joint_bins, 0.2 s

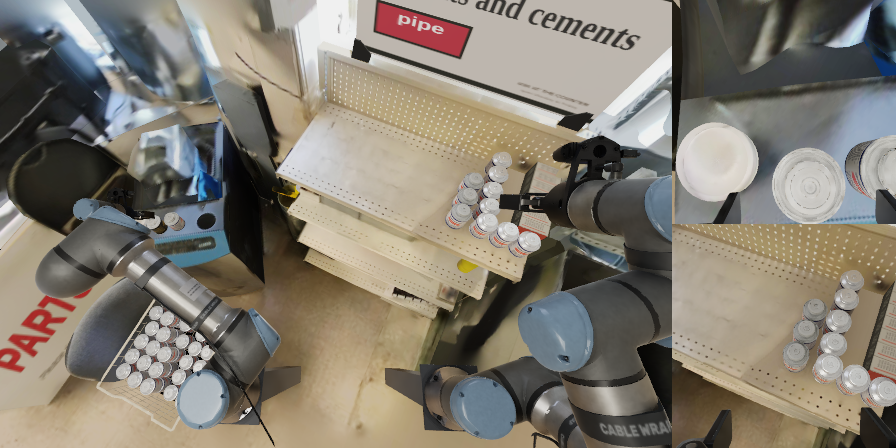R joints -73 -55 -111 -76 82 17, 384 -363 425, 49 1 -87, -3 -100 -2, 87. L joints -34 -159 -69 -29 75 49, 628 865 -207, 34 3 -94, 9 -100 0, 88. Camera 87 -2 979, 40 3 -91, 2 -100 -2

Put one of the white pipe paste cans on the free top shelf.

123 97 134 141 122 154 254 128 128 128 128 128 128 255
